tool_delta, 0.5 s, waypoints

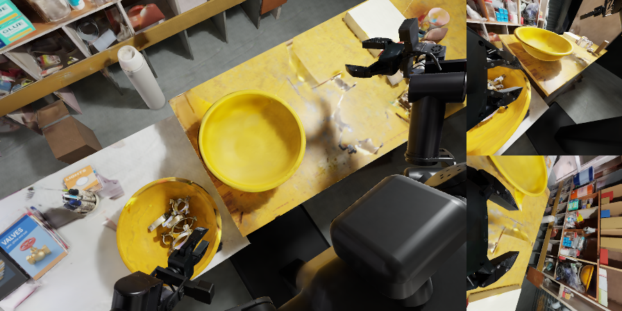R 397 790 565, -64 58 50, 60 -2 80, 103. L -93 923 -25, 40 70 58, 0 64 -77, 50. Camera 1153, 0 97 26, 100 0 0

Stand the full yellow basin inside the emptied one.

L428666386509452495501
